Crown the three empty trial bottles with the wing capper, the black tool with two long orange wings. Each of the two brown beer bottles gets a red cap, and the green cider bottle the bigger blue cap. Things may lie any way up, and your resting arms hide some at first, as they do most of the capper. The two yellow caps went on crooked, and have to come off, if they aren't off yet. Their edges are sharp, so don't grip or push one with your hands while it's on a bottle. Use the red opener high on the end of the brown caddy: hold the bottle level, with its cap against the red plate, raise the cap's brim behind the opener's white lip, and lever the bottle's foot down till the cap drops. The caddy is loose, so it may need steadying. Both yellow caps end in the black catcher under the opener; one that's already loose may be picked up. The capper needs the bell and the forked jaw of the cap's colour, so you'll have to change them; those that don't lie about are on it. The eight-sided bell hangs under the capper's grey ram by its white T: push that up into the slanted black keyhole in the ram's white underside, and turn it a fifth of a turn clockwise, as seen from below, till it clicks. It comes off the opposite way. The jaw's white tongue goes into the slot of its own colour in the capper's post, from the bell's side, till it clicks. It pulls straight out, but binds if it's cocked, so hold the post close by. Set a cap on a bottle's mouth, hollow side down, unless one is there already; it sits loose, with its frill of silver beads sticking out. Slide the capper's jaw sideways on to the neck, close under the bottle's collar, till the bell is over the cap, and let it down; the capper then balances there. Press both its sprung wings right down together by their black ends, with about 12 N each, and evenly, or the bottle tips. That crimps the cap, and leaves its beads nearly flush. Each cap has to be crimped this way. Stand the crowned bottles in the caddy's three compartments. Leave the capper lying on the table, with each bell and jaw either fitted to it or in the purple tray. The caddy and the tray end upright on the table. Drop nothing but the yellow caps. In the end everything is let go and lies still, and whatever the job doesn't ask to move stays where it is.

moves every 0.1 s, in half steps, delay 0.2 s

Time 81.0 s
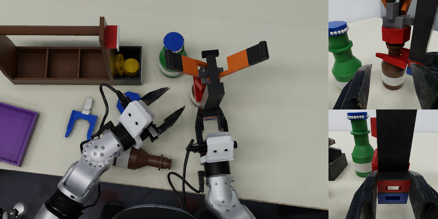C575 R522721310489502599599503511030e554713226 L507716312577512563563501423043e446713242

R498480502506500503490
R498482502506500503490
R498480502506500503490
R498480502506500503490
R498484500
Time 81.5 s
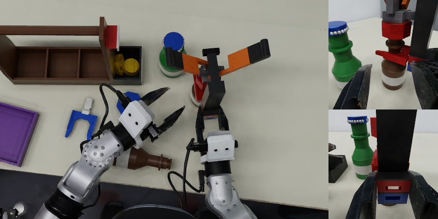C575 R522720310489502599599504511030e555712226 L507716312577512563563501423043e446713242

R500490500
R500494500
hold
hold
hold
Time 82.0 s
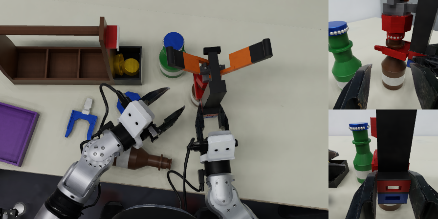C575 R522718310489500599599505511030e555712226 L507716312577512563563501423043e446713242

R502500500501500494490
R504500502503500490490
R503500494503500492490
R502502486
R502502478
R499502476
R503502453
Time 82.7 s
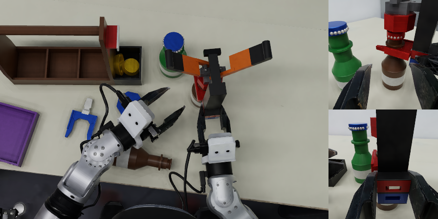C575 R523718309490498599599501510030e556712225 L507716312577511563563501423043e446713242

R507502431
R505498429
R500492442
R530486463 L518514502493510507500
R564482477502496502490 L535528506486518516500
